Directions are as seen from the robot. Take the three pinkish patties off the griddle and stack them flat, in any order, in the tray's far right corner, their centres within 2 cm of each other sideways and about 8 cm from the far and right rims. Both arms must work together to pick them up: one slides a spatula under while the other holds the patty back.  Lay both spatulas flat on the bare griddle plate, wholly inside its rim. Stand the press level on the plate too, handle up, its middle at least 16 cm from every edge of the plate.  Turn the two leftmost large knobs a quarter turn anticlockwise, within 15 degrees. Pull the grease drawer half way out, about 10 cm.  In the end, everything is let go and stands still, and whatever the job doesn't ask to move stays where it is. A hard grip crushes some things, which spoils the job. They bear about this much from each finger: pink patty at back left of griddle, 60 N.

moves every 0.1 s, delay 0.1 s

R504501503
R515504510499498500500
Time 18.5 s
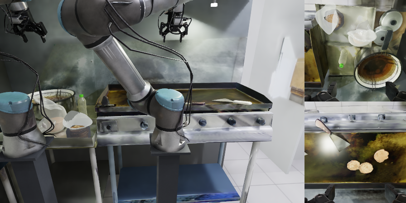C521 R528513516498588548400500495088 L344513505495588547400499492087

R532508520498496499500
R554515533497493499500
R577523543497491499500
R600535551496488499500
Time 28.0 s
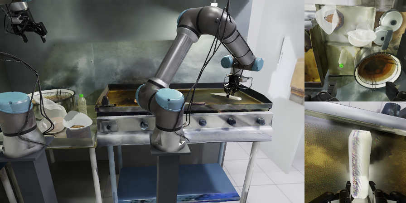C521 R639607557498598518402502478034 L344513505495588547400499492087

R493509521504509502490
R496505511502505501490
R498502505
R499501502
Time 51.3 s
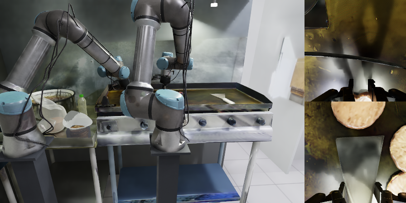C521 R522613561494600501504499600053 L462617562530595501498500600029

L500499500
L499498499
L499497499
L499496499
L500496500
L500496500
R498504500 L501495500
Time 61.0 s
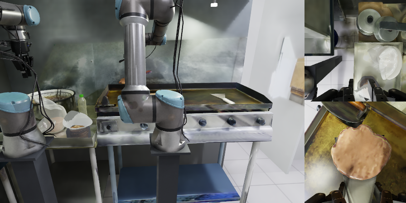C521 R466577569493600499439497579053 L338553480500600500494500600029

R398494504502436499490
R395495499502435499490
R393496493502435499490
R392497488501436499490
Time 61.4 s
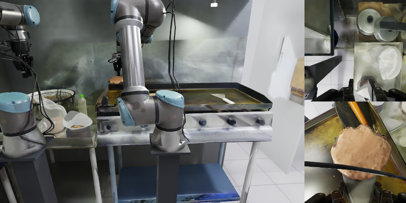C521 R442575571495600498407497538053 L338553480500600500494500600029

R394498483501437499490
R396499478501439499490
R401500474501441499490
R406500471501445499490
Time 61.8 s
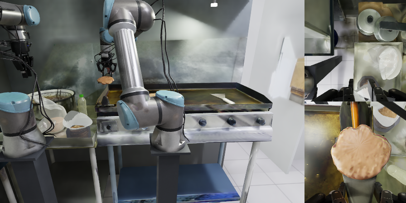C521 R414574567498600497402497480053 L338553480500600500494500600029

R413501470501449499490
R422501470501454499490
R432502471500459499490
R442502473500465499490
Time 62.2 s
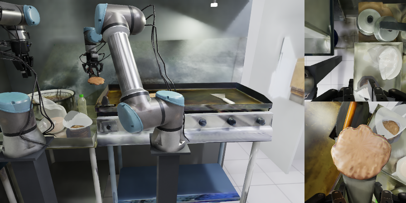C521 R393574560499600497419498442053 L338553480500600500494500600029

R454502478500472499490
R467502483500480499490
R479502489500487499490
R489502494500493499490
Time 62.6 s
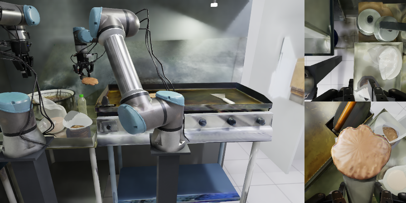C521 R383574555500600498432498426053 L338553480500600500494500600029

R495502497500496499490
R498502498
R499502499
hold
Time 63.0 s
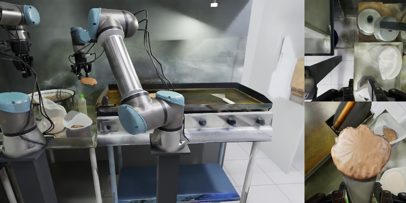C521 R381574554501600498436499423053 L338553480500600500494500600029

hold
hold
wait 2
R496513501500499500490
R486548500500494500490
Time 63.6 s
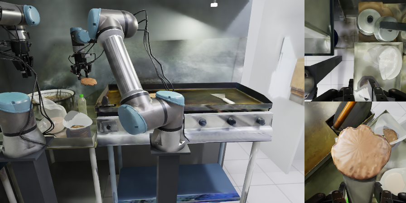C521 R381575554502600497436499423053 L338553480500600500494500600029

R474594497500488500490
R466641490500482500490
R472623490500484500490
R473639481500482500490
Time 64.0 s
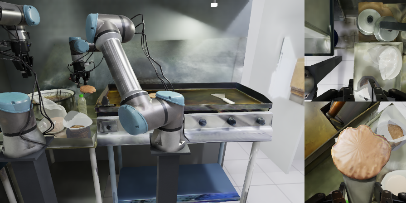C521 R376593554502600498443499418053 L338553480500600500494500600029

R482602484500487500490
R485606479500486500490
R489590480500488500490
R493566484500491500490
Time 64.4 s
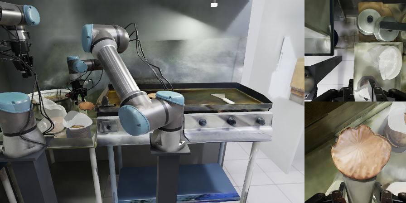C521 R370624549502600498455499411053 L338553480500600500494500600029

R496543489500494500490
R498524493500497500490
R499512496
R500506498
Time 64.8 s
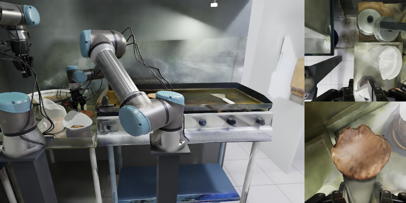C521 R369634547502600498459499409053 L338553480500600500494500600029

R500503499
hold
hold
R500498501
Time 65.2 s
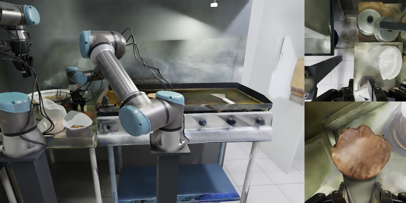C521 R369636546502600498460499409053 L338553480500600500494500600029

R500498501
R500498501
R500498501
R500498501
R500498501
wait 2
R501504498
R502510496
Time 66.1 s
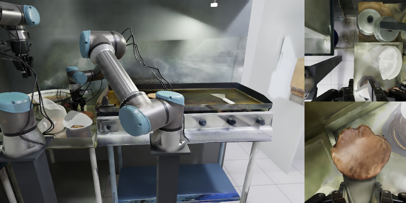C521 R369635547502600498459499409053 L338553480500600500494500600029

R503516493500500501490
R505521491
R505524490500500502490
R506526490
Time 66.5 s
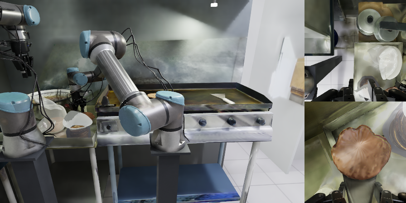C521 R370638546502600498459499409053 L338553480500600500494500600029

R505522491
R505522491
R505522491500500501490
R505524490
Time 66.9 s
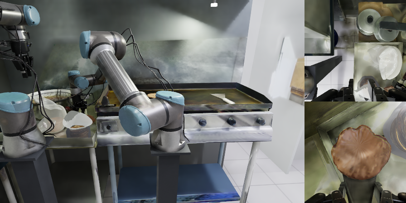C521 R371642544500600499459499409053 L338553480500600500494500600029

R506525490500500501490
R506526489500500501490
R506526489500500502490
R505522491
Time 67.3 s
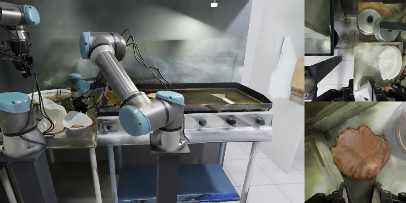C521 R372648542499600499459499409053 L338553480500600500494500600029

R504517493501500503490
R504512495502499505490
R503508496502499506490
R503505497503499507490
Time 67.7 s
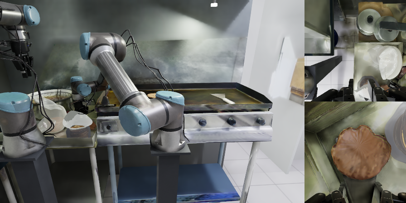C521 R373652540496600500459498409053 L338553480500600500494500600029

R499496499505500512490
R497490500506500516490
R492488503506502516490
R488488506505504513490
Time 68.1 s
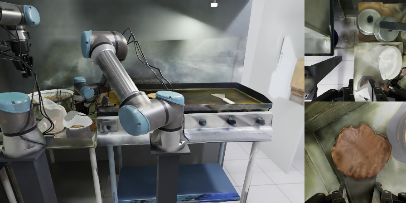C521 R372650540486599504459498409053 L338553480500600500494500600029

R484490509504506510490
R482492511503507508490
R481493512503508506490
R481494511502508506490
